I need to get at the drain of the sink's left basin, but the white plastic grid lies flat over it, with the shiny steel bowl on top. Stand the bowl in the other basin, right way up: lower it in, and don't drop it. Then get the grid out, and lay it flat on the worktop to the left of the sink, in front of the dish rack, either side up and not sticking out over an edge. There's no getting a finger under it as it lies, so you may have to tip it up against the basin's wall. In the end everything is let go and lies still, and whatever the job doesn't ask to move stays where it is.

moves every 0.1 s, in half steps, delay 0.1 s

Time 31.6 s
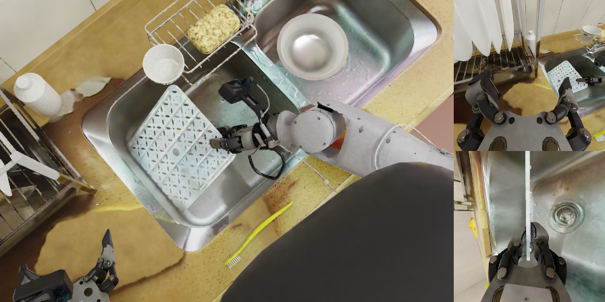C578 R491763309418557502551573546007e604696270 L436701256463527589592501539121e483674124

R497498501499500502495
R498498499499500502495
R523474508493500507495
R548450514487498513495
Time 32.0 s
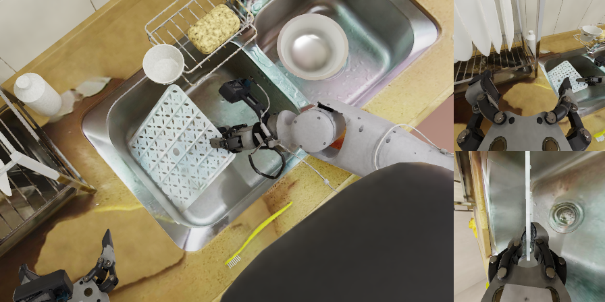C578 R491762309417556502551574544007e606696270 L436701256463527589592501539121e483674124

R567442521489498514495
R570446521487498513495
R569446518487498513495
R568446520487498513495
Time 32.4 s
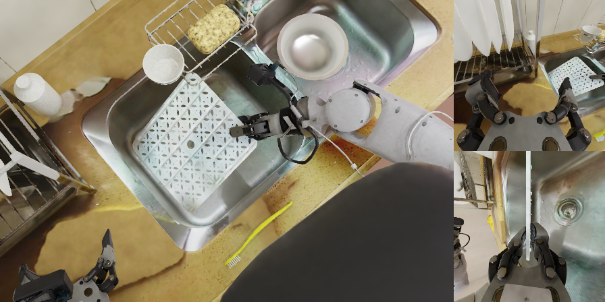C578 R503750312412546495541583537007e615691270 L436701256463527589592501539121e483674124

R543470511493498507495
R516494505
R500500496
R499498494
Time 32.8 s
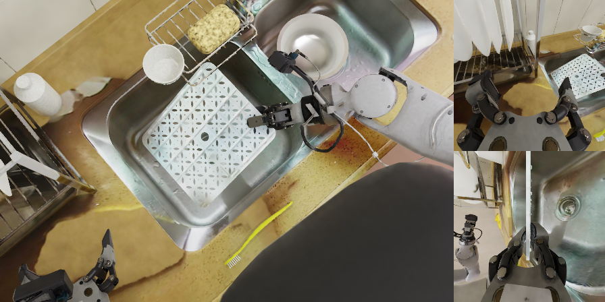C578 R510745315410542493538586534007e621688271 L436701256463527589592501539121e483674124

R498498496
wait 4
R513486491490500512495
R526470486479500522495
R536474485475502524495
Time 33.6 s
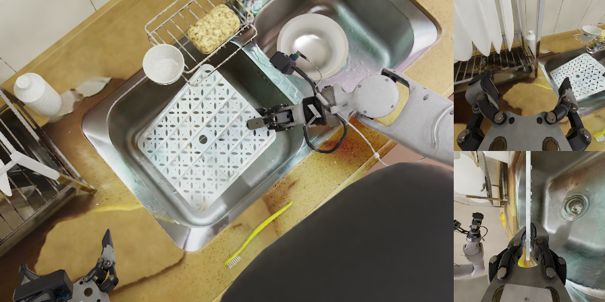C578 R510742312407535489531591529007e621688270 L436701256463527589592501539121e483674124

R537474483477502525495
R532474468477500525495
R526472455477500525495
R506478442484500514495
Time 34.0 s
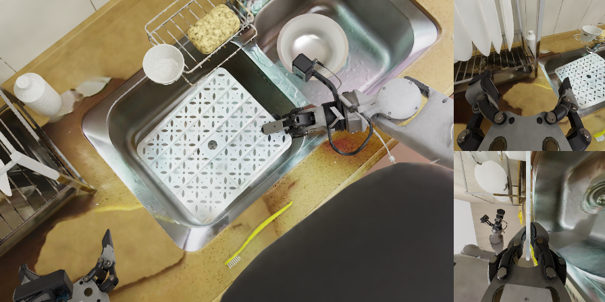C578 R516735307402514485512598513007e625687266 L436701256463527589592501539121e483674124

R490482434493500503495
R481476436
R479478439
R476480437
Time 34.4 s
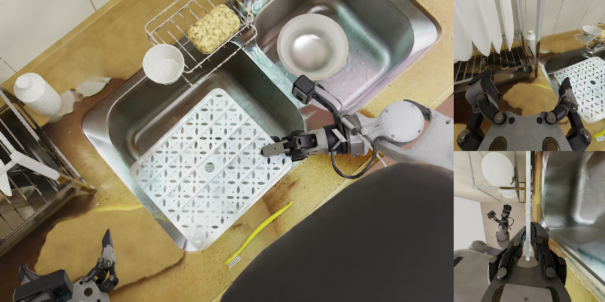C578 R514731295402510484508599508007e628686260 L436701256463527589592501539121e483674124

R472478432501500498495
R480486454
R476488456500498500495
R465492451502500497495
